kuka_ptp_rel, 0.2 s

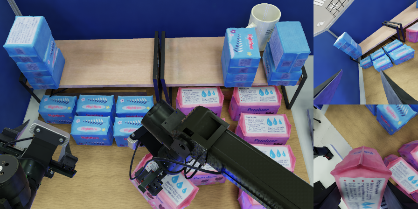R joints 51 109 110 -74 -11 4, 245 41 199, 0 34 -94, 74 -63 -23, 72. L joints -10 39 44 -19 -12 34, 299 291 285, 95 3 -31, -16 -81 -56, 88. Camera 5 -5 859, 54 8 -83, 5 -100 -6

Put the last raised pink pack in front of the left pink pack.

R: PTP_REL {A1 0.60, A2 -3.71, A3 -5.87, A4 -4.96, A5 5.69, A6 -18.31}
R: GRIP(30.2)
L: PTP_REL {A1 9.07, A2 11.12, A3 3.96, A4 8.85, A5 7.41, A6 -7.73}
L: GRIP(88.6)
